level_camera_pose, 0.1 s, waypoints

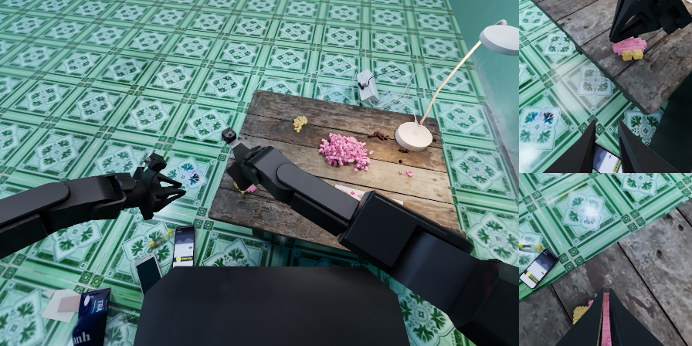R -56 538 318, -40 82 42, 73 0 68, 5. L -198 506 244, 62 67 42, 56 0 -83, 22. Base. Camera 570, 0 87 50, 100 0 0
R486635330460582542573500568005 L450626311562567542556500417022 B500500500

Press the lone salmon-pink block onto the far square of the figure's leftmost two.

R486635329460581542573500568001 L451626311562566542555501417022 B500500499
